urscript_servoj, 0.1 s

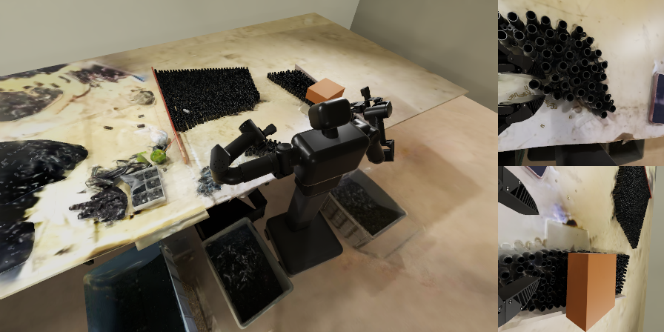R joints 10 -35 -48 -144 7 81 81, 368 -440 139, 76 30 -58, 38 -93 2, 94. L joints 104 87 118 -158 65 65 -37, 242 198 66, 7 -40 -91, -98 -17 1, 28. Camera -511 593 1064, 56 -21 -80, -35 -94 0
servoj([0.1794, -0.6033, -0.8391, -2.5109, 0.1169, 1.4066, 1.4209]) # right
rq_move(0) # right
servoj([1.8094, 1.5115, 2.0516, -2.7574, 1.1352, 1.1293, -0.6469]) # left
rq_move(180) # left

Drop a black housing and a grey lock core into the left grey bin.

servoj([1.8204, 1.4938, 2.0432, -2.7529, 1.0719, 1.0975, -0.7015]) # left
rq_move(182) # left
